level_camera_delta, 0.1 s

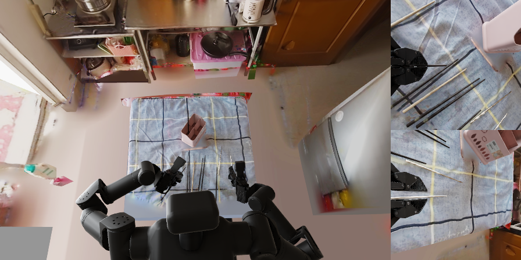R 210 1314 312, -4 77 63, 100 0 6, 16. L -102 1318 279, 24 92 32, 80 0 -59, 4. Camera 1377, -1 92 39, 100 1 0

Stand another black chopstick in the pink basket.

R494500503500502500501 L501494501503498500496
